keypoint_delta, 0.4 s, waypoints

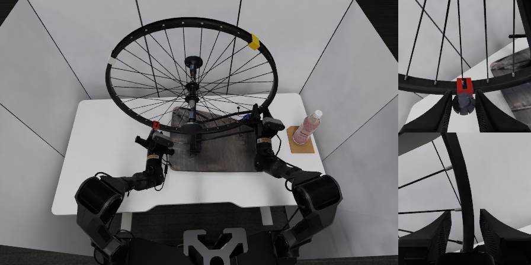R 237 754 541, 3 -12 99, 93 35 2, 37. L -176 857 490, -6 24 97, 82 57 -9, 28. Camera 1035, 0 87 50, 100 0 0

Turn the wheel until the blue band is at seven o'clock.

R498468455477500496492478502 L468475495469491501520517498
